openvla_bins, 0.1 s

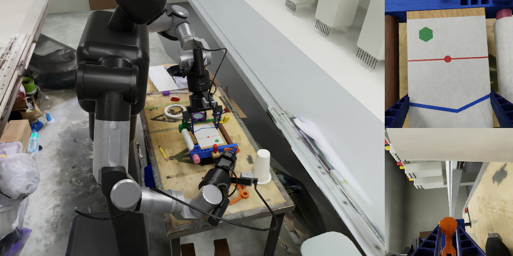R 158 86 1215, 50 -49 71, -6 80 60, 20. L 49 9 1297, 14 98 16, -96 17 -22, 92. Camera 905, 0 -79 -62

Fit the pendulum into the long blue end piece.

128 129 129 125 123 135 0 128 128 128 128 128 128 127
